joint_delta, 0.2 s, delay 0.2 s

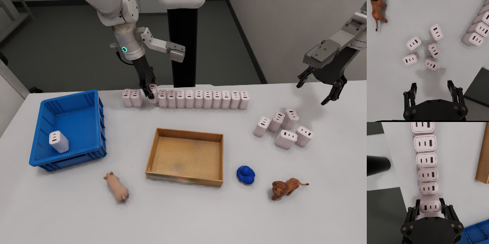R joints 77 39 -107 -97 38 50 34, 372 -103 67, 1 17 -98, 100 -8 0, 44. L joints -55 59 61 -79 -3 46 -74, 461 360 133, 9 -15 -99, -86 -51 0, 72. Camera 848 7 510, -61 -1 -79, 0 100 -2

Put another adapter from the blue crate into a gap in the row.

R471479495532496485483488
